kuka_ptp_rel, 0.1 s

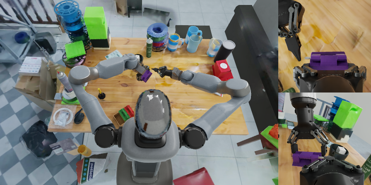R joints -135 -41 77 96 70 19 -8, 595 -44 192, 50 80 -34, 86 -39 33, 0. L joints 134 59 -94 -88 -23 7 46, 569 5 132, 23 -38 -90, -69 58 -43, 94. Camera -190 39 1229, 48 2 -88, 2 -100 -1

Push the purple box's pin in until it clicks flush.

R: PTP_REL {A1 -0.17, A2 -0.06, A3 -0.11, A4 0.64, A5 -0.32, A6 -0.06, A7 0.75}
L: GRIP(53.0)
